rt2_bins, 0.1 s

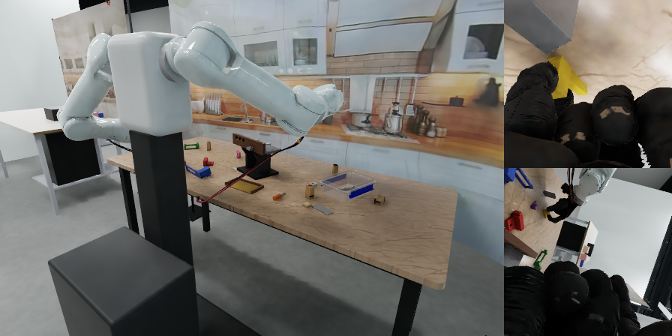R 432 -108 353, -70 69 17, -60 -71 38, 60, tips -26 -114 197, -25 -189 196, 6 -121 123, 17 -127 123, 27 -118 106. L 369 458 24, 45 -23 -86, 48 88 2, 14, tips 1 123 194, -8 152 197, 3 115 136, 20 117 137, 34 114 113. Camera -528 -766 485, 75 57 -34, 60 -80 0

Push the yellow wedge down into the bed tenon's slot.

0 128 128 128 128 128 128 87 128 128 128 128 128 128 128 128 128 128 128 128 128 128 128 128 128 134 127 129 128 255 128 128 128 128 128 128 128 128 128 128 128 128 128 128 128
